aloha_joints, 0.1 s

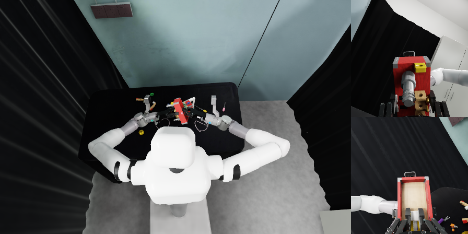R joints 70 68 -102 -107 104 -20 44, 394 -44 302, 28 95 14, 87 -18 -46, 13. L joints -54 42 81 -82 -98 -9 -66, 395 -8 288, 2 -91 41, -87 18 45, 60. Camera -193 4 1278, 48 0 -88, 0 -100 0
[-0.947, 0.727, 1.420, -1.432, -1.712, -0.157, -1.147, 0.83, 1.228, 1.188, -1.772, -1.864, 1.815, -0.349, 0.761, 0.18]

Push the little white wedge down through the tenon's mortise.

[-0.947, 0.727, 1.420, -1.432, -1.712, -0.157, -1.147, 0.26, 1.226, 1.187, -1.774, -1.858, 1.815, -0.347, 0.768, 0.00]
